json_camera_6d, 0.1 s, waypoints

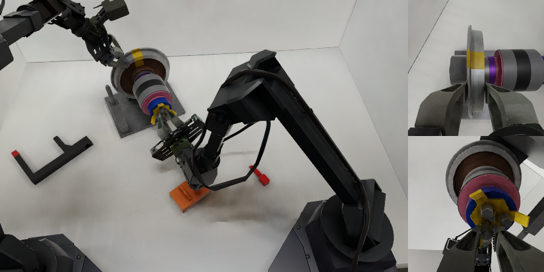R -102 -56 756, -45 -73 51, -78 60 18, 11. L -215 -202 785, 45 32 83, 44 74 -52, 23. Camera 715, -1 -56 -83
{"right": {"position": [-0.102, -0.056, 0.756], "rotation": [0.442, 0.312, 0.841, -0.775, 0.605, 0.183], "gripper": 0.011}, "left": {"position": [-0.215, -0.202, 0.785], "rotation": [0.778, -0.597, -0.194, 0.436, 0.737, -0.517], "gripper": 0.023}}

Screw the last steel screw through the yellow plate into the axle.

{"right": {"position": [-0.102, -0.055, 0.756], "rotation": [0.442, 0.306, 0.844, -0.772, 0.609, 0.184], "gripper": 0.000}, "left": {"position": [-0.215, -0.202, 0.785], "rotation": [0.781, -0.592, -0.199, 0.431, 0.741, -0.515], "gripper": 0.001}}
